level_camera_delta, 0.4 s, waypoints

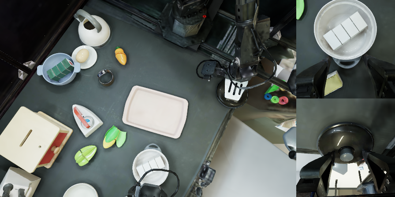R 311 669 192, 23 97 -8, 35 0 94, 52. L -2 651 -136, 8 84 53, 99 -1 -13, 65. Camera 698, 0 97 23, 100 0 0

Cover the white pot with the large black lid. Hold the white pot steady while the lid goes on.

R498505503501500500482 L500500500500500500486
